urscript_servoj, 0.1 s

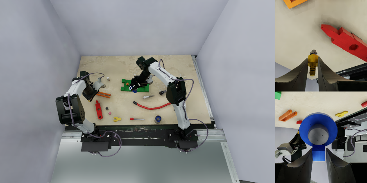R joints 34 129 120 -77 -34 95, 309 48 158, -28 50 -82, -87 -50 -1, 22. L joints 9 91 61 -54 1 51, 262 372 73, 10 0 -100, -67 -74 -6, 18. Camera -163 8 966, 48 0 -88, -1 -100 -1
servoj([0.5968, 2.2564, 2.0910, -1.3516, -0.5898, 1.6512]) # right
rq_move(191) # right
servoj([0.1652, 1.5931, 1.0591, -0.9368, 0.0244, 0.8950]) # left
rq_move(202) # left

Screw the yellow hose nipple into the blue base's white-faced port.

rq_move(230) # right
servoj([0.1238, 1.6011, 1.1615, -1.0868, 0.1075, 0.6117]) # left
rq_move(241) # left
